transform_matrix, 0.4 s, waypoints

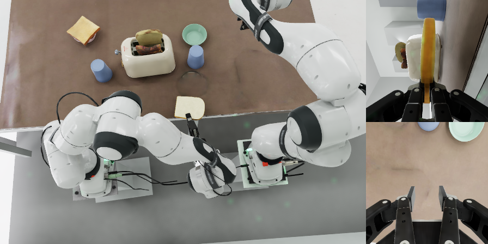R 453 -290 269, 3 5 -100, 99 12 3, 40. L 149 -59 66, 97 24 -1, -1 0 -100, 9. Camera -178 -26 1145, 27 -1 -96, -7 -100 -1
right matrix: -0.126 0.992 0.029 0.453 0.991 0.125 0.048 -0.290 0.044 0.035 -0.998 0.269; gripper: 0.040
left matrix: 0.240 -0.006 0.971 0.149 -0.971 0.000 0.240 -0.059 -0.001 -1.000 -0.006 0.066; gripper: 0.009

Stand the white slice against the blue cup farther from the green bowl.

right matrix: -0.074 0.997 -0.001 0.467 0.997 0.074 0.009 -0.304 0.009 0.000 -1.000 0.270
left matrix: 0.255 -0.008 0.967 0.147 -0.967 0.001 0.255 -0.058 -0.004 -1.000 -0.008 0.066
